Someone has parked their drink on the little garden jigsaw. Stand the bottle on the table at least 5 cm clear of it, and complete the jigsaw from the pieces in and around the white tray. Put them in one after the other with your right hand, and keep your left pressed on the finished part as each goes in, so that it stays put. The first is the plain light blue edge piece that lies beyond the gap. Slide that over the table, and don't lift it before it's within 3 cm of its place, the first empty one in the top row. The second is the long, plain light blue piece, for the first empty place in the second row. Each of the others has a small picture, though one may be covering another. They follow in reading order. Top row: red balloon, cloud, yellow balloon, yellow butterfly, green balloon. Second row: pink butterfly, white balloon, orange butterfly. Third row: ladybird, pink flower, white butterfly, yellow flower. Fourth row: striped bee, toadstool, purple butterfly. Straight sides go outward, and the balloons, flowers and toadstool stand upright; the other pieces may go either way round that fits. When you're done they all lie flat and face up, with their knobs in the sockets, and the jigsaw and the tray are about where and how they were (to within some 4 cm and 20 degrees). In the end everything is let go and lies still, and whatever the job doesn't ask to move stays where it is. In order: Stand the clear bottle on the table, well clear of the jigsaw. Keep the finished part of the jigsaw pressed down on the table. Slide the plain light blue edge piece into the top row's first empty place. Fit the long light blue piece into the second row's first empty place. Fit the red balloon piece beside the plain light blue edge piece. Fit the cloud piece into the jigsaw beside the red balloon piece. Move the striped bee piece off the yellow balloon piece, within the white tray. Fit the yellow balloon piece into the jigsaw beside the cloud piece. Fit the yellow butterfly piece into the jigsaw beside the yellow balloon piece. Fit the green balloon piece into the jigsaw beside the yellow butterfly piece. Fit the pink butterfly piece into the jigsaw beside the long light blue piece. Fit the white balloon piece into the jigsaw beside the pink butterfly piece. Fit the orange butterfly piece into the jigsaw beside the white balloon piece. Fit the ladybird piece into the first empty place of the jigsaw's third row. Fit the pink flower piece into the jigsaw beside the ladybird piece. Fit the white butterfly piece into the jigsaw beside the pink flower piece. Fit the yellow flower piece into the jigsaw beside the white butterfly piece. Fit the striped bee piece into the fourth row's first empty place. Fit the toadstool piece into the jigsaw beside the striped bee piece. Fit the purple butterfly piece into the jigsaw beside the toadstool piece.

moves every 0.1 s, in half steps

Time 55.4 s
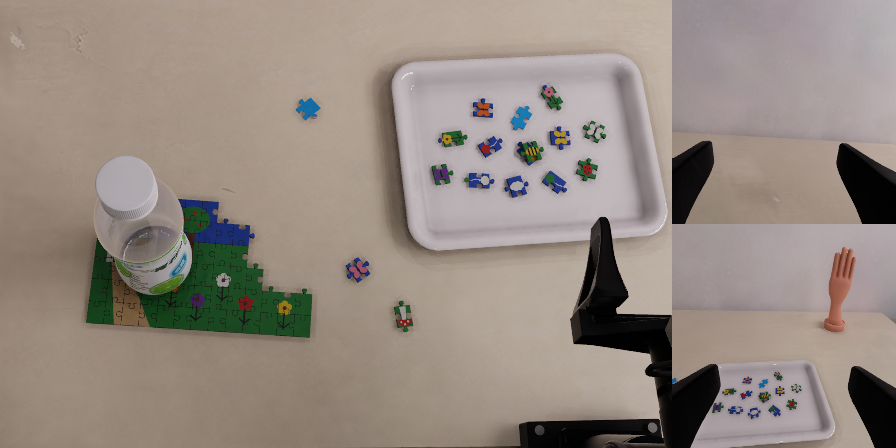C572 R581659298503519598600500497100 L430644304510491599599492489100

R491490506487496508500 L519498504489512502500
R482480512475492515500 L539496507477522506500
R476472520466492520500 L553492508470530508500
R473472525464492521500 L559490507467534509500
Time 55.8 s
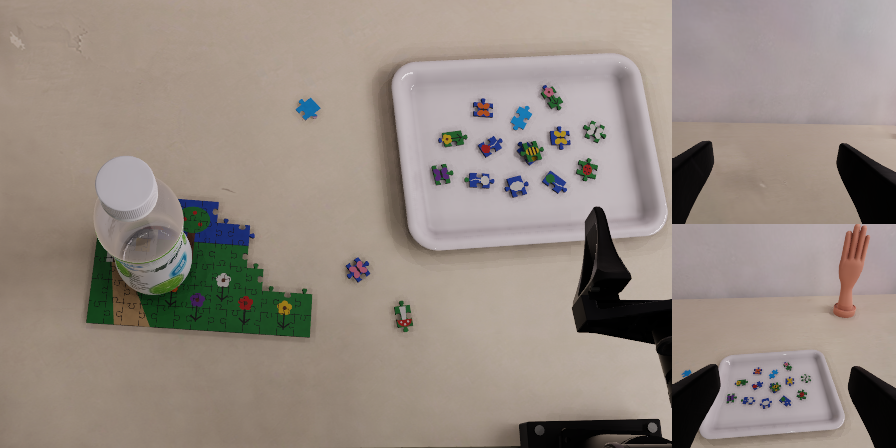C572 R578656299498533594600506500100 L436644305523503597597492478100

R471480531461494521500 L561494503468534512500
R469488534459494520500 L562496502468534514500
R467498540457496516500 L564496498469534517500
R466504542456498514500 L564496496470534518500
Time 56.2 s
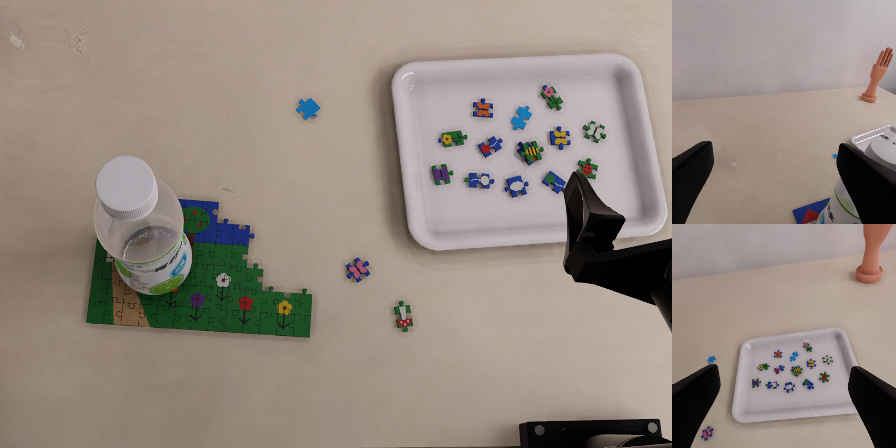C572 R573655305490555583598518500100 L446643305540523589591494460100

R465512544458500512500 L565498491472534519500
R468518546457502509500 L567500488471534521500
R466528545457502506500 L569500482472534522500
R465536544456502504500 L568500479474534523500
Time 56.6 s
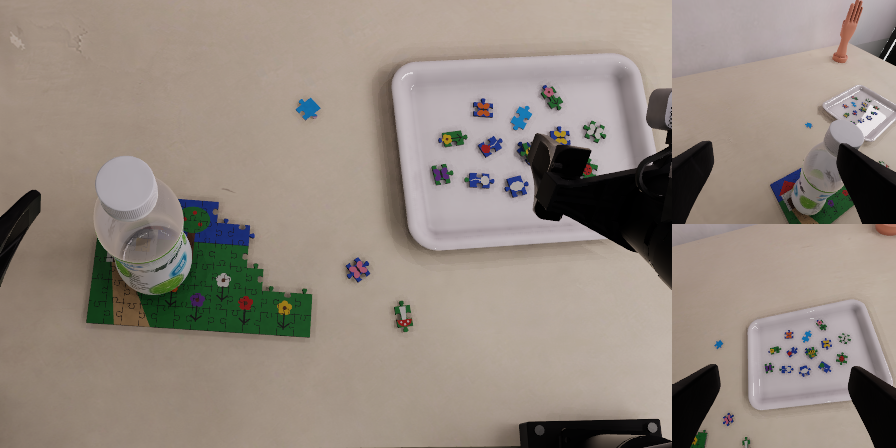C572 R567659312487573567597522494100 L458643303553542574582497443100

R462546541454502503500 L567500473476534525500
R463550540456502501500 L565502472477532526500
R463558535455504498500 L564502467479532527500
R463566533455504498500 L564504464479532527500
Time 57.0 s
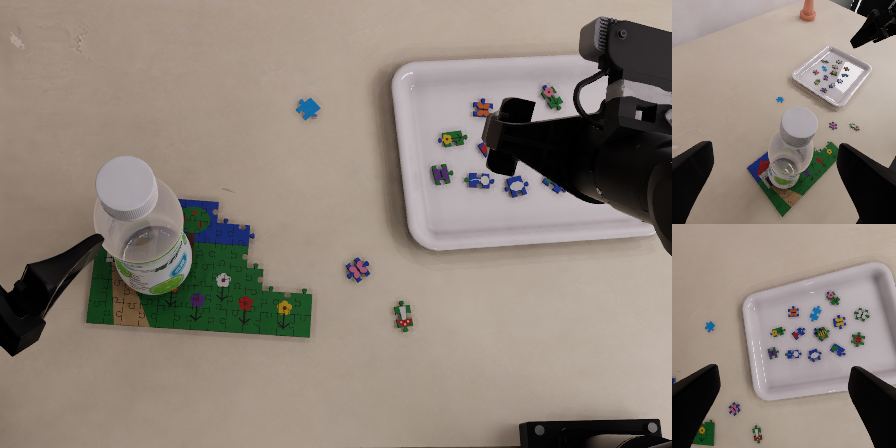C572 R561669318488589545597519487100 L469644298558559556569500428100

R463570525456506496500 L542502475486522520500
R464574521457506495500 L520500489493510510500
R474552513471506497500 L506498495498504503500
R477552508472506495500 L504496498
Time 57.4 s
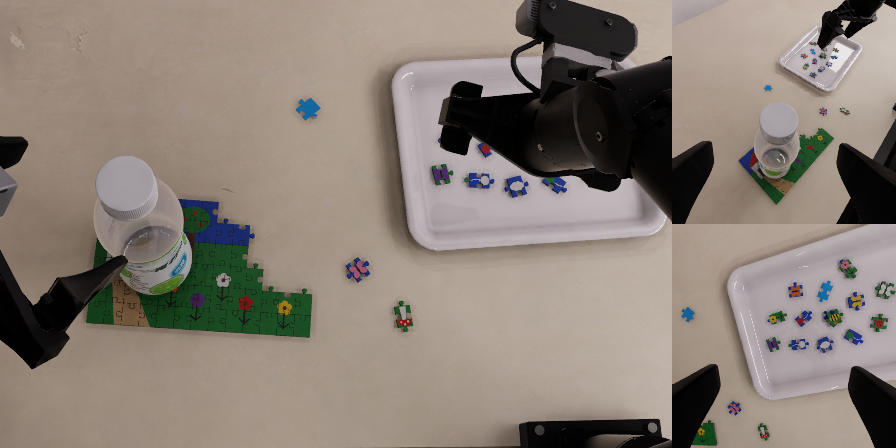C572 R556680321492597525597513480100 L472644297557565550565501424100

R478554507473506493500 L504496498
R479556505473504493500 L506494499
R482550502477504494500 L504496498
R486540500482504495500
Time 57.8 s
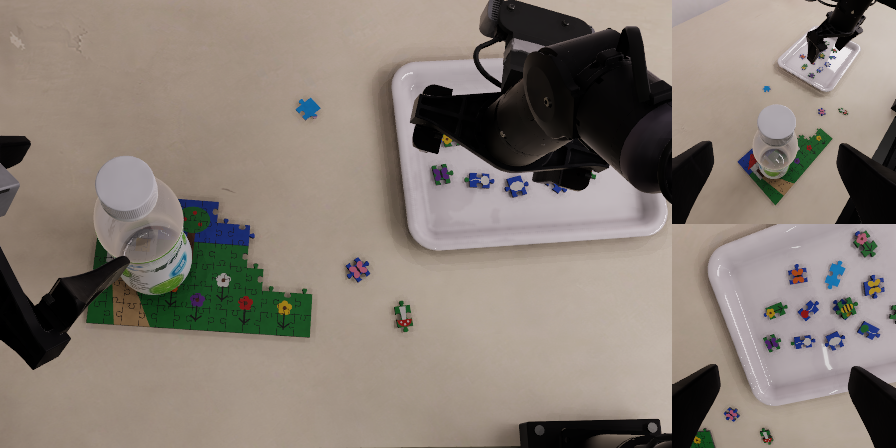C572 R553689322496599511597506477100 L472644296558565549564501423100

R488532499485502494500
R491524499486502495500
R494520498488502496500
R494516498491502496500
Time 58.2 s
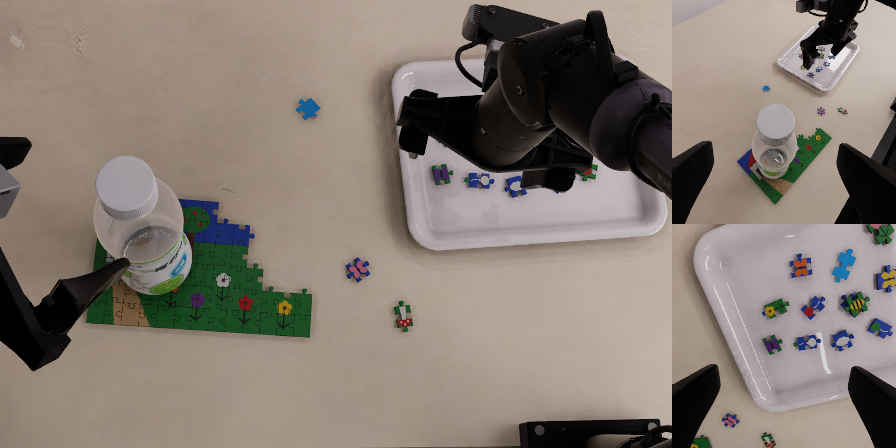C572 R552693322499600505597502475100 L473644296558565549564501423100

R494516498492502497500
R494516498492502497500
R496516499492500497500
R496510499494500498500
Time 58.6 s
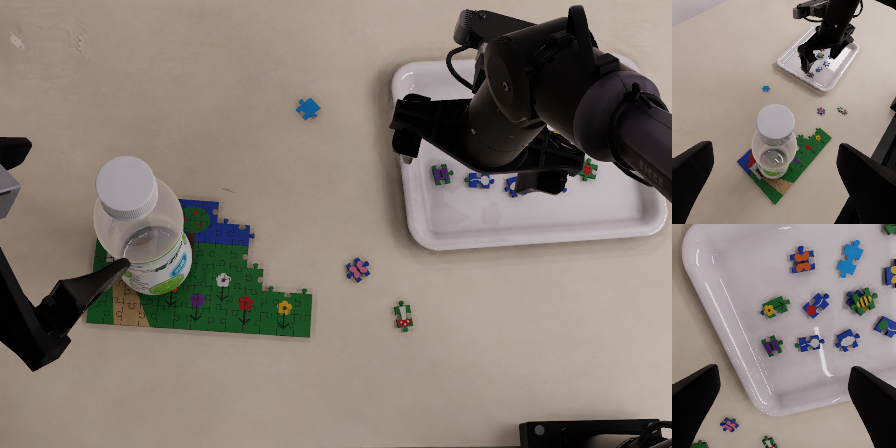C572 R551696322500600501597500474100 L473644296558565549564501423100

R497504501
hold
hold
hold
hold
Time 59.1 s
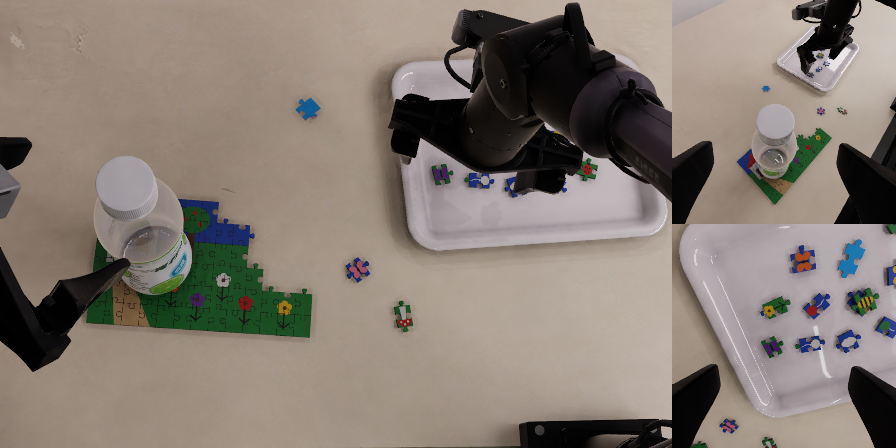C572 R551696322500600500597500474100 L473644296558565549564501423100

hold
hold
hold
hold
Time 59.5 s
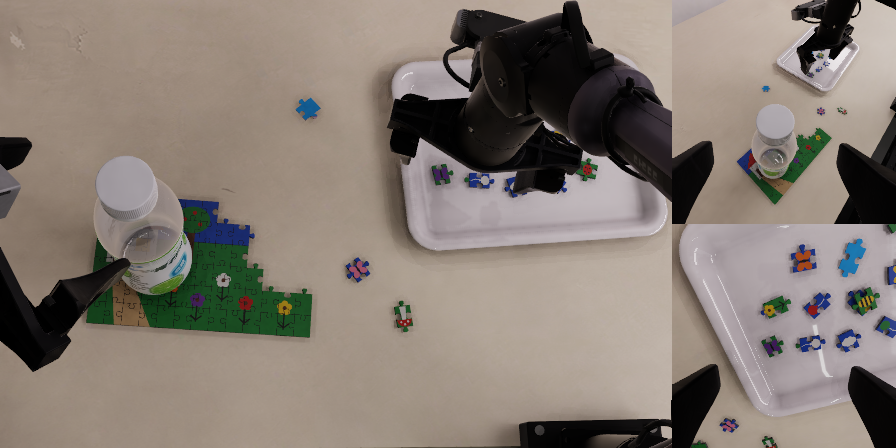C572 R551696322500600500597499474100 L473644296558565549564501423100

L514520515498500499475
L528540527497500501475
L538548533500500500482
L538548533501500498493
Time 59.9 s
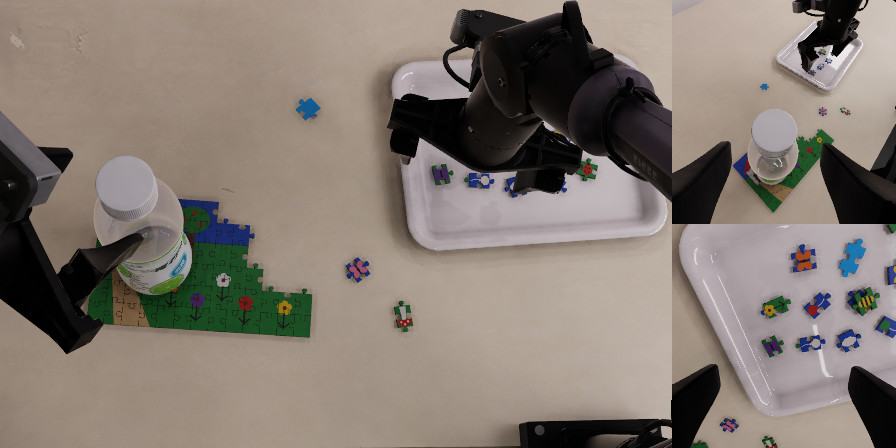C572 R551696322500600500597499474100 L477649300557567548564500423071

L533536530
L526528525
L519520518
L513516514
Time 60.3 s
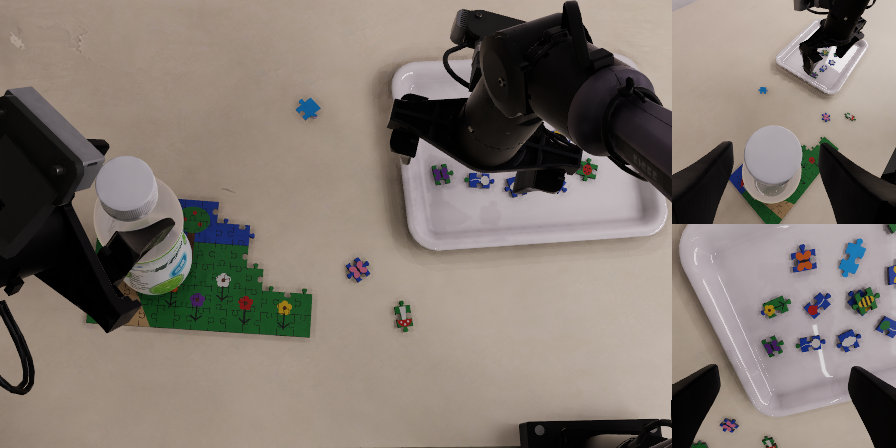C572 R551696322500600500597499474100 L481654303557567548564500423070

L508512510
L504508508
L501506506503500499460
L499504504503500499460
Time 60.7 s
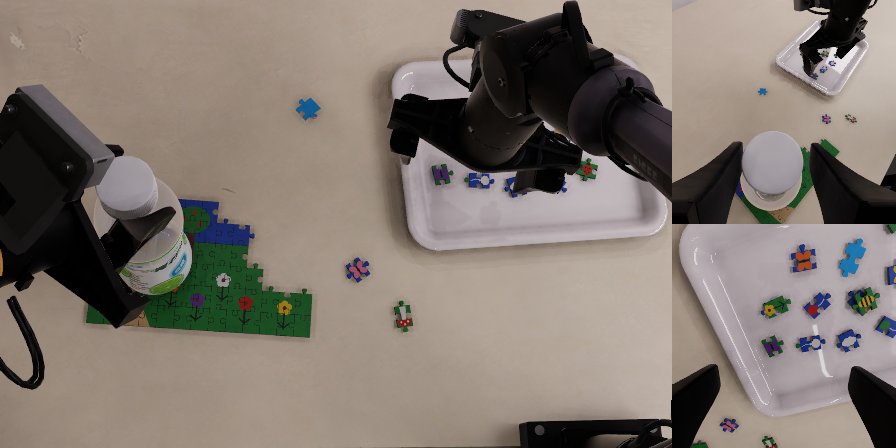C572 R551696322500600500597499474100 L482655304558566548564500423047

L499504504503500499475
L499504502503500499490
L499504502503500499491
L499504502503500499491
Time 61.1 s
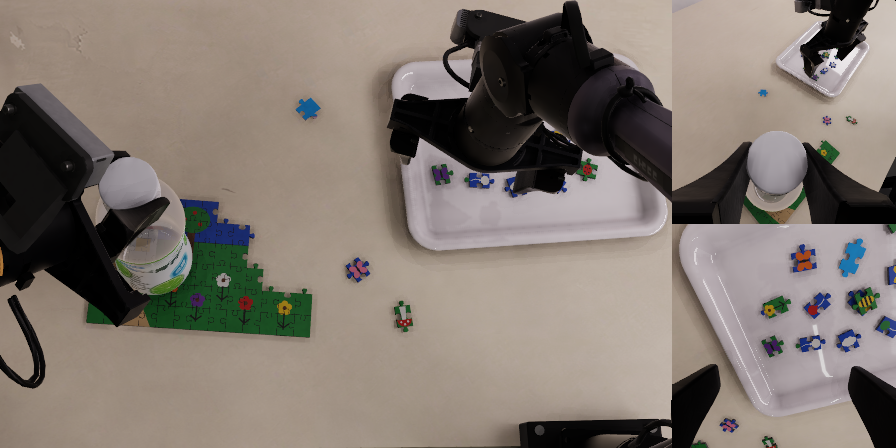C572 R551696322500600500597499474100 L482655304558566548564499424040

L499494502
L499482502
L497468501
L500454500
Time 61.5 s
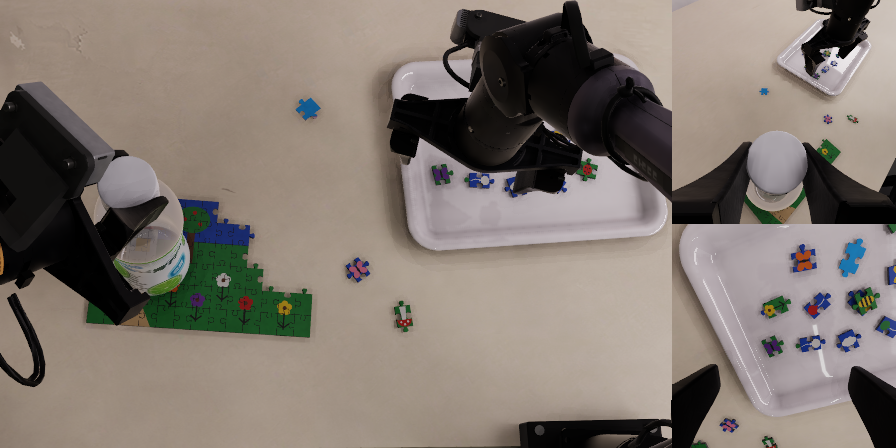C572 R551696322500600500597499474100 L482654304556568548565500424040

L502456501
L505460503
L507466505505502493490
L508468503505502493490
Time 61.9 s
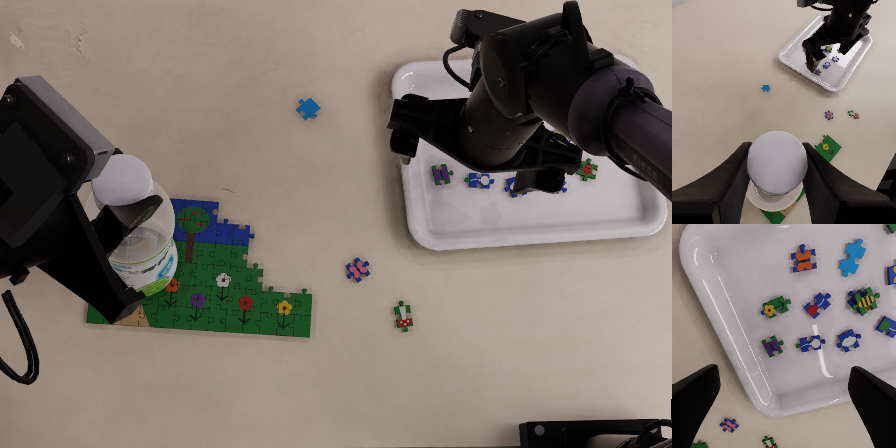C572 R551696322500600500597499474100 L481653304555569547564501423040

L508468503503500492490
L508468503503500492490
L508474503503500492490
L504484501
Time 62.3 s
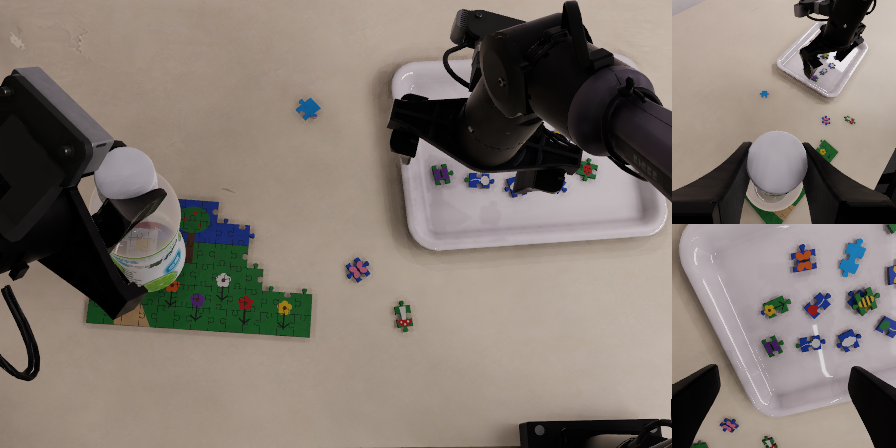C572 R551696322500600500597499474100 L482650304557568547564500423040

L500492500
L500492500
L499494502
L500496500
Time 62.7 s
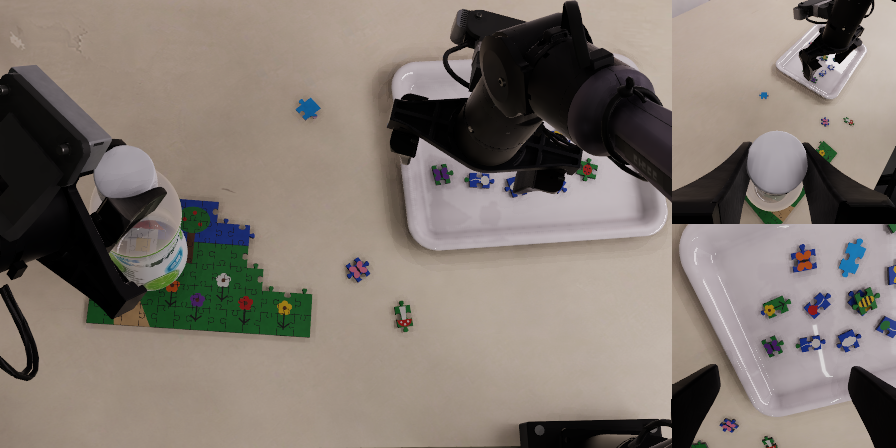C572 R551696322500600500597499474100 L482650304557567548564500423040

hold
hold
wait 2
R488502506500484500460 L488500514500492500490
R478502511500468500460 L475500529500486500490
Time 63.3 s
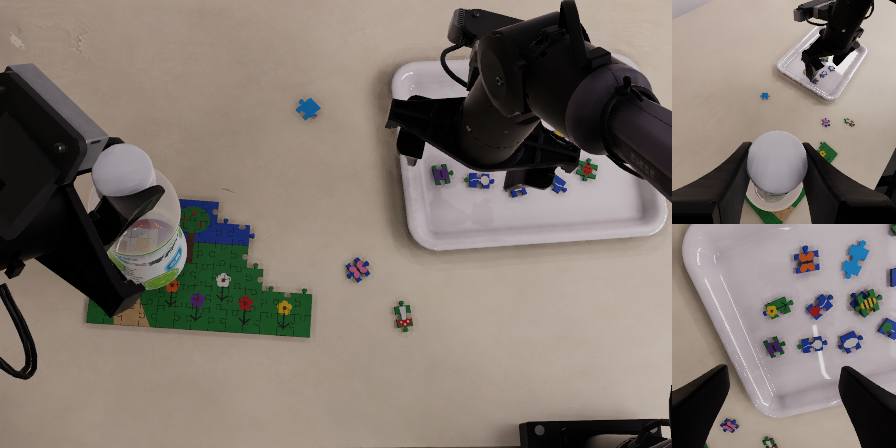C572 R550696322500600500598500478076 L481649305556567549565500424040

R459500520500458500460 L456500545500476500490
R445500527498458499462 L444500556502470501490
R446498526498464499475 L446500550502472501490
R443498526500466500491 L441500549500470500490
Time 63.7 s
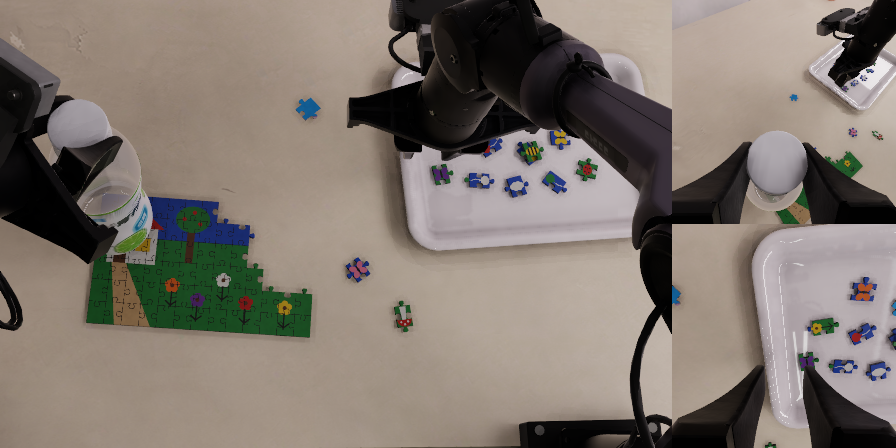C572 R542696327501600500600499500029 L473649313548567557577500436040

R442498528500464500500 L434500549500468500490
R447500527501468498500 L438500544500470500490
R443498526499466497500 L434500542500470500490
R442498528498464499500 L428500540500468500490
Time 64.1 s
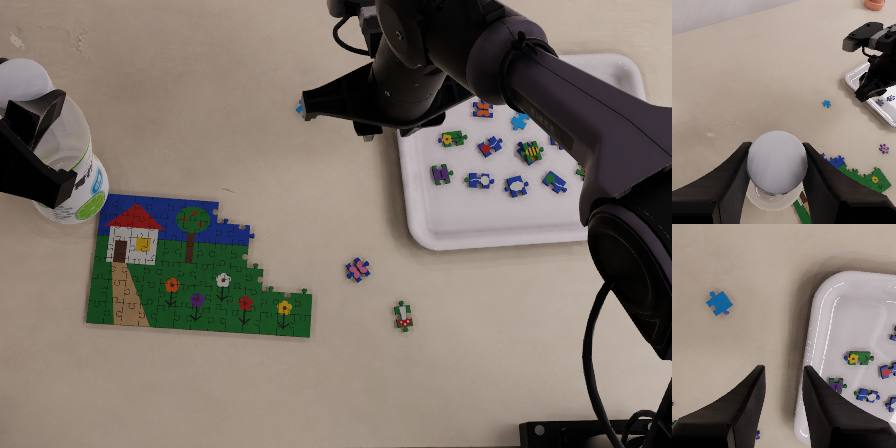C572 R532697332501600500598499518028 L462650321537567565587500451040

R447498527498466499500 L432498535500470500490
R447498527500466500500 L430504531500470500490
R445498527499466497500 L423510530500468500490
R447498527498468499500 L429512526500470500490
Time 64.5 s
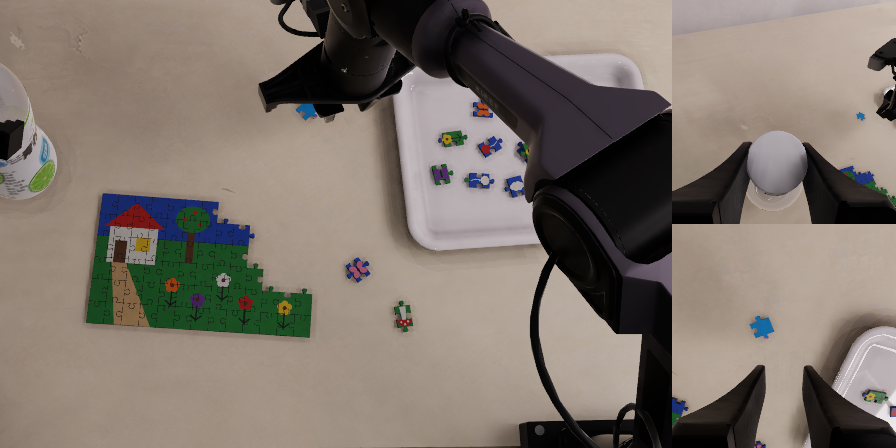C572 R523697338501600500593499536028 L449650326524567570594500467040

R456510521499462497500 L438518520500474500490
R464522517501456498500 L444524515500478500490
R480536511501454498500 L465528508499486502490
R491544506500456500500 L483530503499494502490
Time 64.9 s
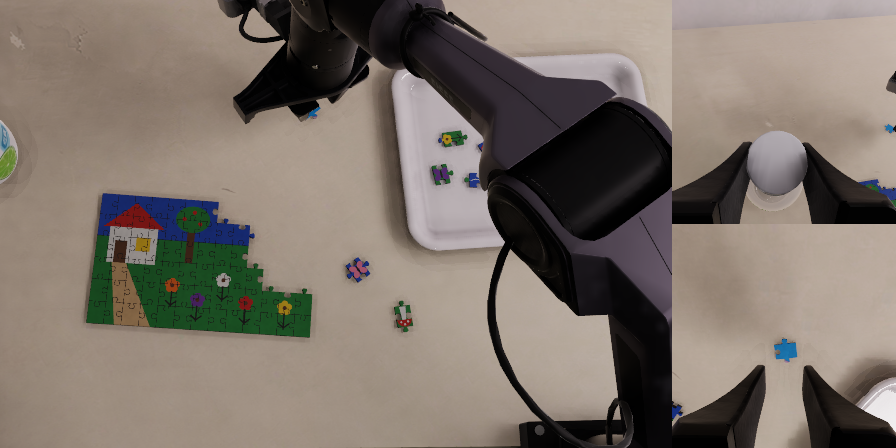C572 R517701339502600499582499557028 L441652328516567573598500478040

R498530503502470501500 L496528499
R499514504502484501500 L499528502
R501504503502494501500 L500526500
L499522502
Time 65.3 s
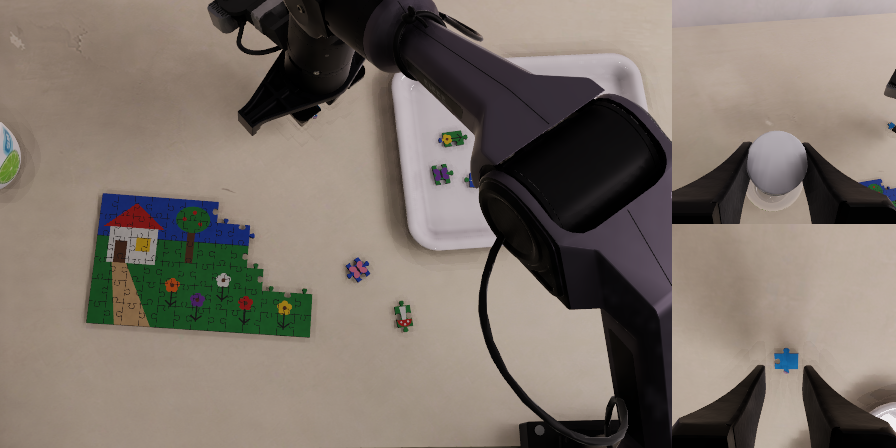C572 R517704340502600499577499564028 L441655328516566573598500478040

L499518502497498501531
L499516502497498501531
L498518499496498502520
L496522495493500503500
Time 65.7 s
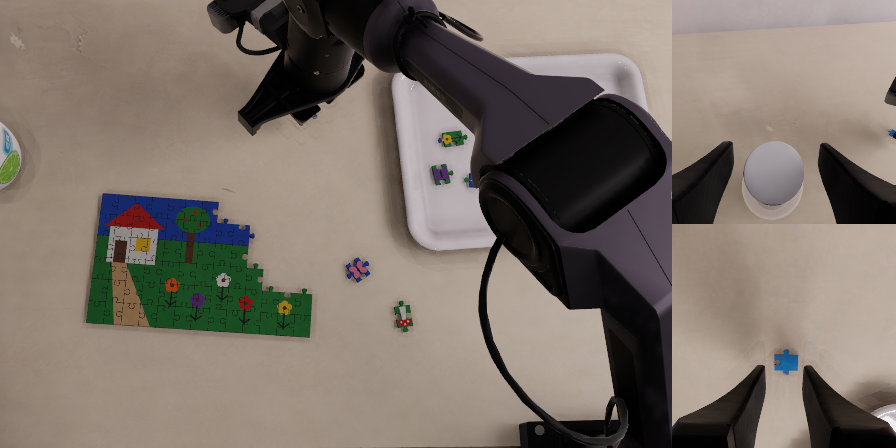C572 R517704340502600500576499565028 L441654329516564575598500479069

L497526493492500502500
L498526492492500502500
L500524493492500502500
L493502471492500502500
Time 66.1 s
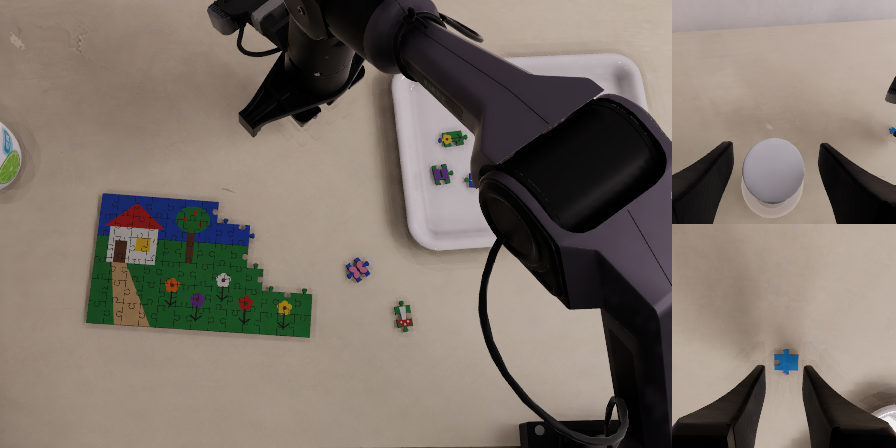C572 R517704340502600499576499565028 L441655329516565575598500479069

L488476450494500501500
L487464442
L510460436496512499500
L534464433494524498500
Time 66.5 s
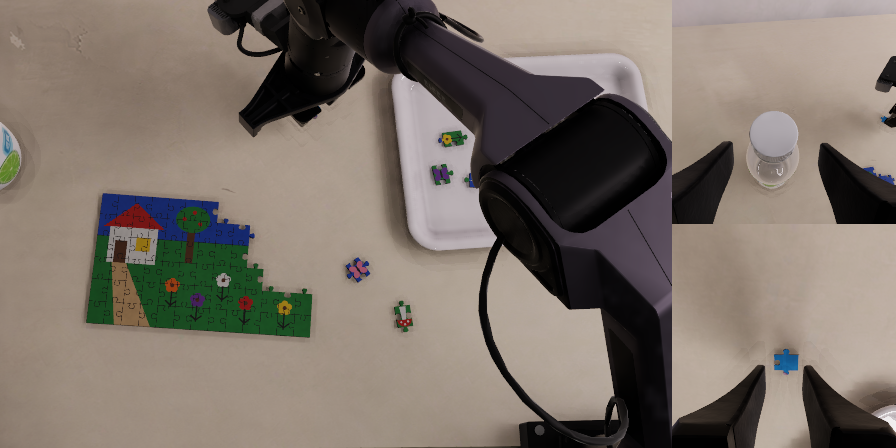C572 R517704340502600499576499565028 L441650320518566573597500477069

L539472440494526498500
L553494452493530500460
L565514460493534500460
L558516469493530500460
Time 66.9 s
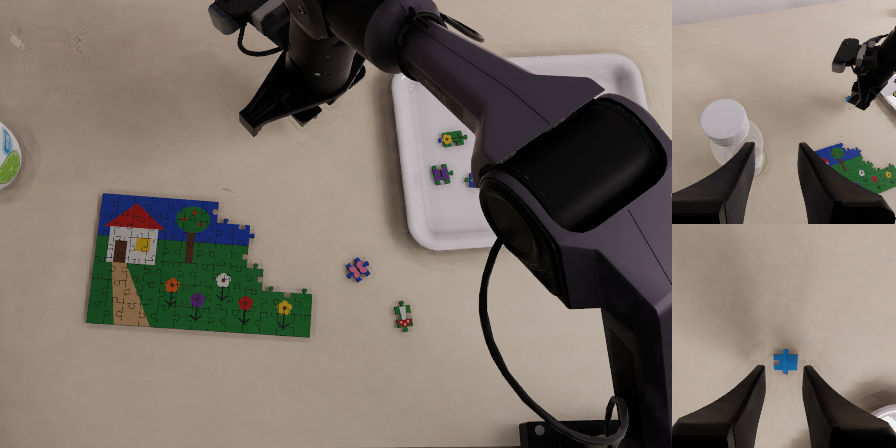C572 R517704340502600499576499565028 L449648313530567567592498461029

L558534472492530502464
L561548474489530505477
L566556475491532506500
L560562476491528506500
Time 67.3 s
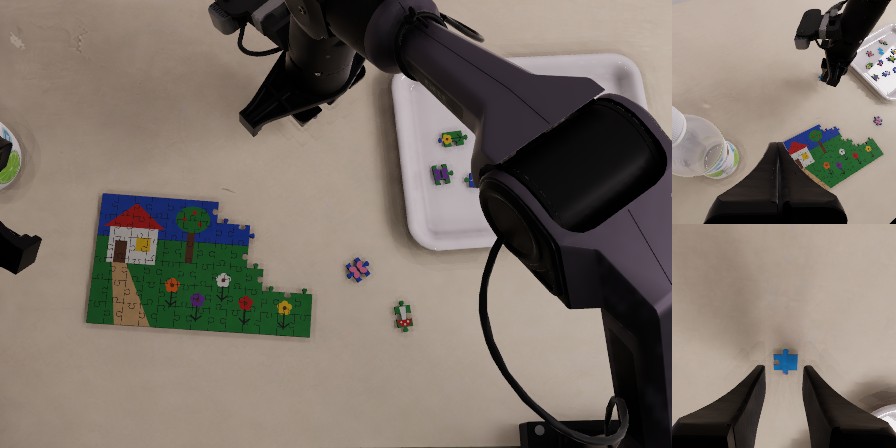C572 R517704340502600499576499565028 L459655309539572558584498445000

L552568478491526506500
L549574478490524508500
L535552485494516505500
L528554481494514505500
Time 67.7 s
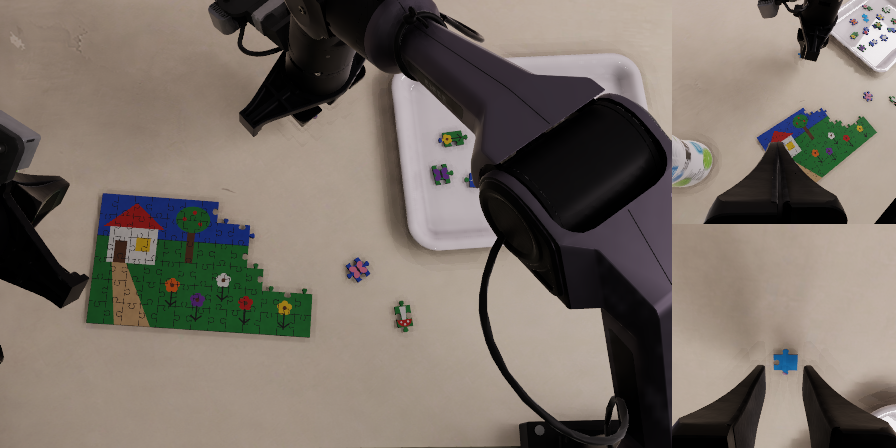C572 R517704340502600499576499565028 L466666306543576549577498436000

L525564478493514507500
L525578474492516509500
L518558481493512507500
L510558478493510507500
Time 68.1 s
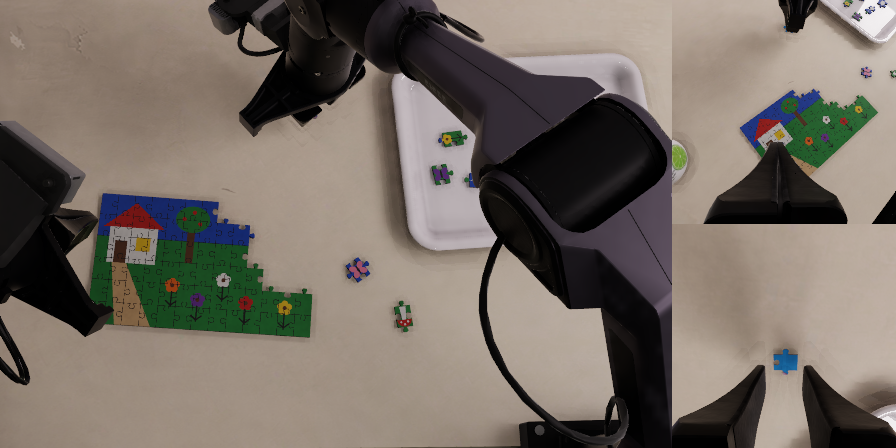C572 R517704340502600499576499565028 L470677303543580542572498431000

L507566473492510509500
L506574467492512509500
L503558475494510505500
L499548477495508507500
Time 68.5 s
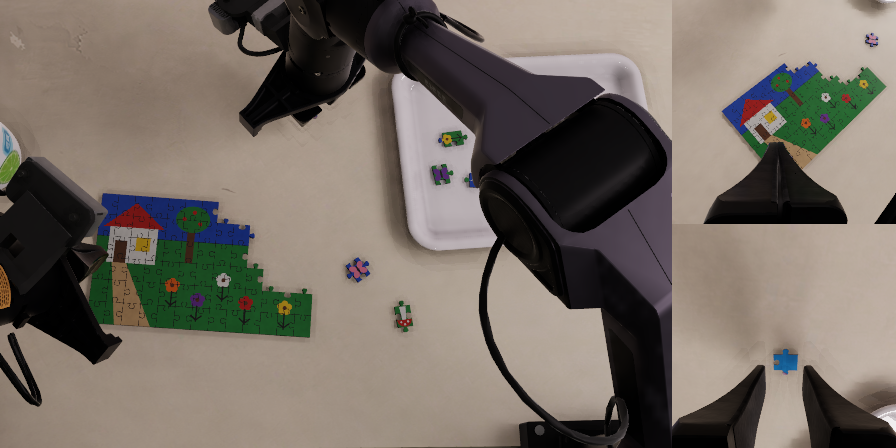C572 R517704340502600499576499565028 L470688298541584535568498427000

L498542479495508507500
L496538478494506505500
L494534481495506507500
L495530482497504505500
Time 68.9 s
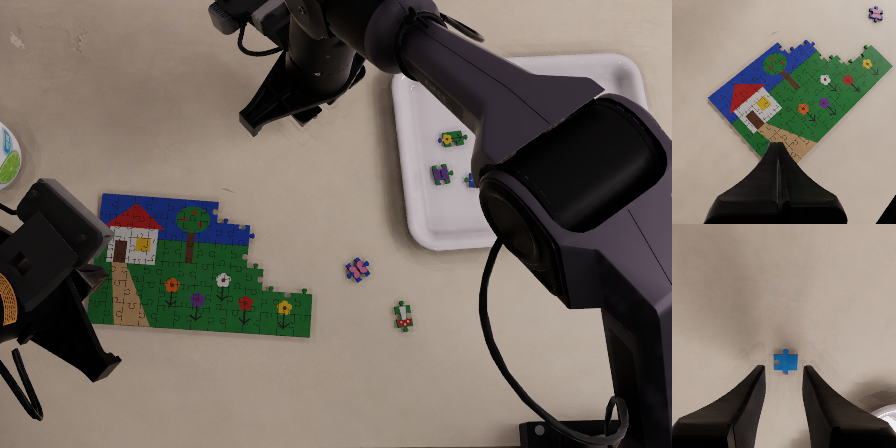C572 R517704340502600499576499565028 L470693296539586532566498425000

L496524485
L496522488498502503500
L495520489
L495520489498504503500
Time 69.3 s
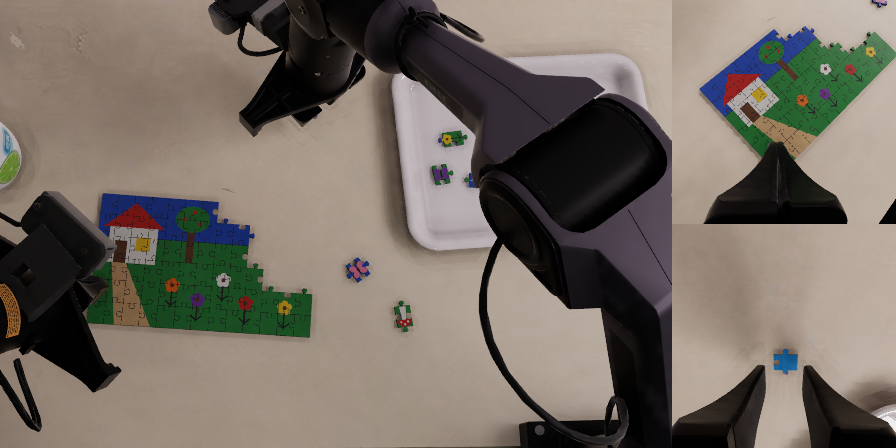C572 R517704340502600499576499565028 L469696294539587531566498425000

L495520487497504505500
L495514489
L497510493
L499506494
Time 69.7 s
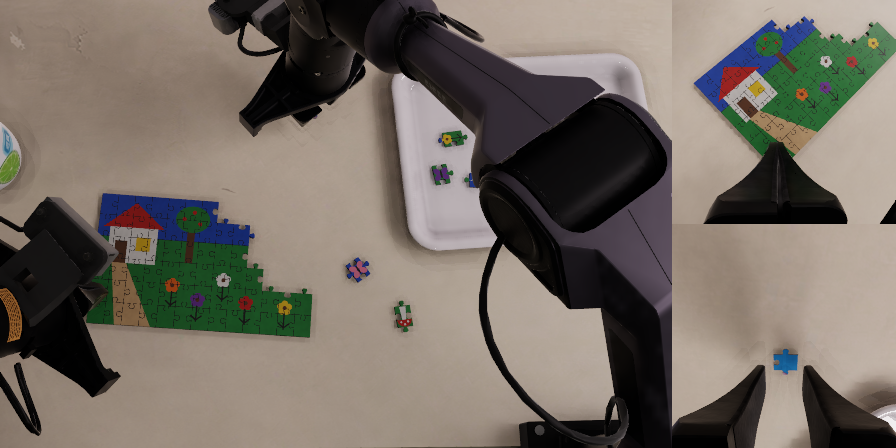C572 R517704340502600499576499565028 L469698293538588530565498424000

L496506495
L498504496
L498504496
L498504496
L498502496
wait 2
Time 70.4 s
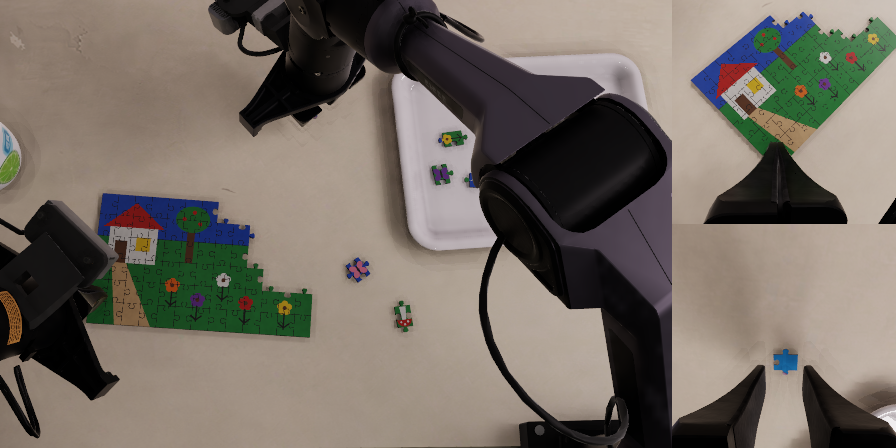C572 R517704340502600499576499565028 L469698293537588529565498424000

hold
R500508500 L498520499
R501514503 L498538496
R499520502 L498540499
R500524500 L502532501
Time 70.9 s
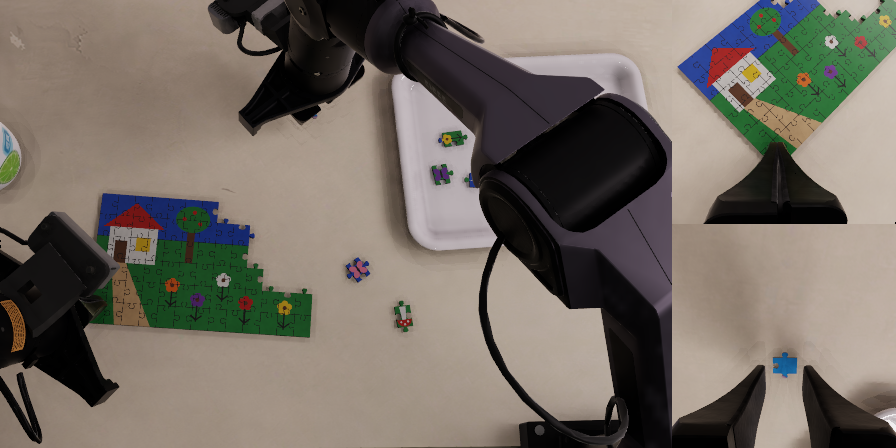C572 R517705340501600500576499565028 L468704292537589528564498423000

R501526498 L504522505
R502524497 L502518504
R501518498498498499492 L502516504
R501514498498498499492 L499516502
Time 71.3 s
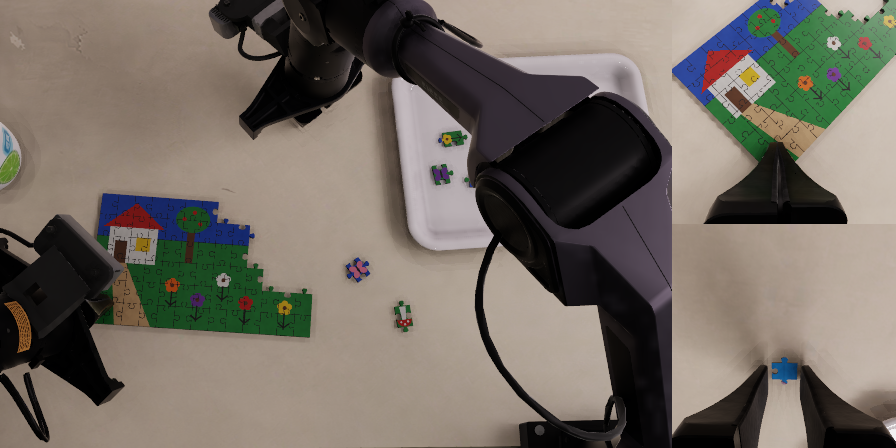C572 R517707340501600501576499565023 L469706293539587530564498423000

R501512498498488499500 L496514499
R502512497497478498500 L493512495
R502512497498472496500 L492512494
R504512498498468496500 L490512493
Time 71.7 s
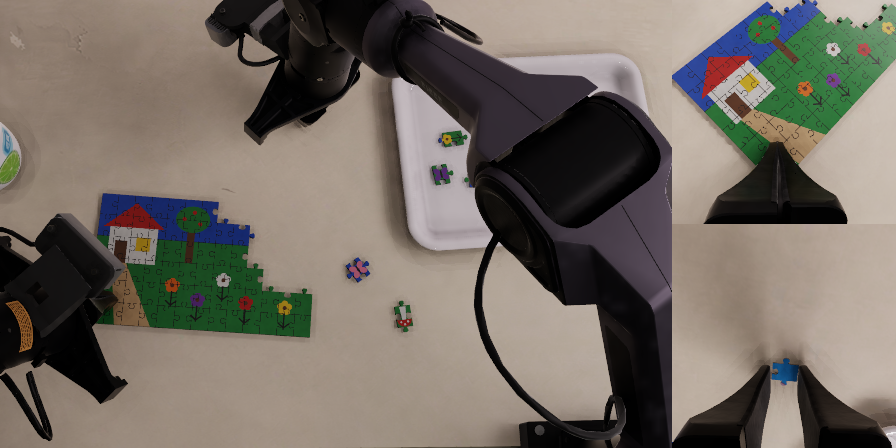C572 R517707340501600500569499573021 L470706293540586531564498423000

R501510498499468497500 L490512493
R501508498499466497500 L490512493
R501508496499478497500 L490512493495498504500
R498508492498488499500 L490512493495498504500
